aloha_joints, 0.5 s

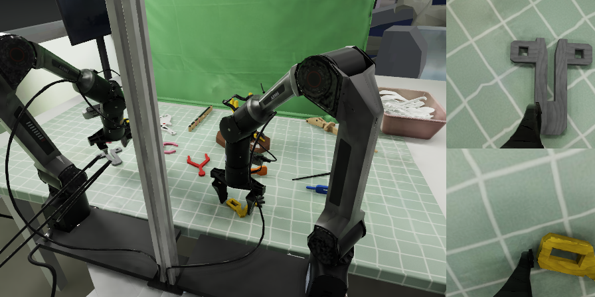R joints 56 96 -46 -2 44 73, 144 -80 19, -2 -1 -100, -25 -97 1, 74. L joints -14 76 -30 39 43 -101, 236 341 60, 29 40 -87, 83 -55 3, 54. Camera -390 -207 531, 81 25 -54, 29 -96 0
[-0.238, 1.331, -0.526, 0.688, 0.753, -1.770, 0.54, 0.984, 1.681, -0.810, -0.029, 0.768, 1.268, 0.74]

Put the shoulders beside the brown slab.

[-0.243, 1.330, -0.508, 0.708, 0.764, -1.776, 0.56, 0.984, 1.681, -0.810, -0.029, 0.768, 1.268, 0.74]
